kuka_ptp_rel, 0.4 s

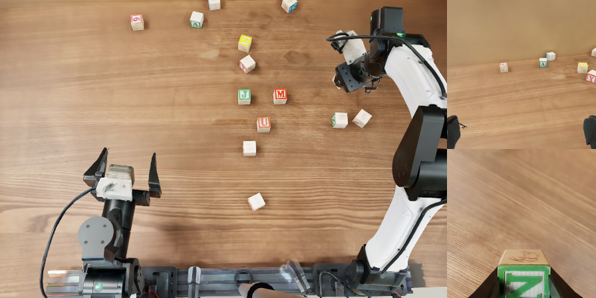R joints -5 122 95 -48 -10 -30, 471 -258 64, 27 16 -95, 45 -89 -3, 29. L joints -1 1 1 -5 5 4, 243 232 181, 99 -11 -8, -12 -99 -7, 94. Camera 21 46 902, 31 0 -95, -2 -100 0

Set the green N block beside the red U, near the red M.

R: PTP_REL {A1 3.87, A2 -2.39, A3 -3.17, A4 -2.36, A5 -2.82, A6 -11.95}
R: GRIP(19.3)
